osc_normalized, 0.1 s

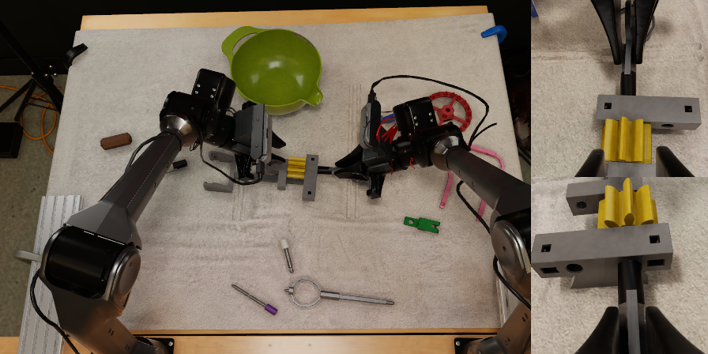R 349 -68 40, 3 81 -59, 99 -12 -11, 14. L 356 54 110, -1 -71 -71, -100 3 -1, 26. Camera -33 17 968, 37 6 -93, 0 -100 -7

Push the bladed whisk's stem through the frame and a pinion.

[-0.004, 0.001, 0.000, -0.010, -0.084, 0.000, 1.00, -0.021, 0.050, 0.030, 0.022, 0.012, 0.092, 0.50]
